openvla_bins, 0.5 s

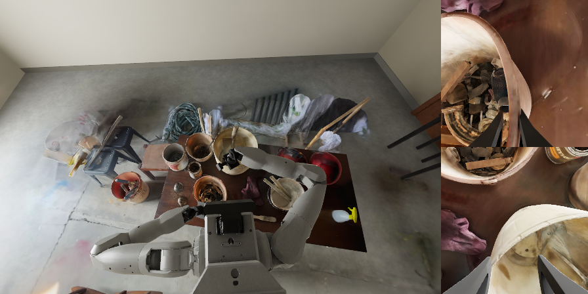R 56 121 1183, -16 43 89, -52 -80 29, 46. L -81 430 1221, 54 16 82, -10 99 -12, 15. Camera 1450, 0 -47 -88

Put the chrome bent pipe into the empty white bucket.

93 186 122 129 88 156 136 128 128 128 128 128 128 0
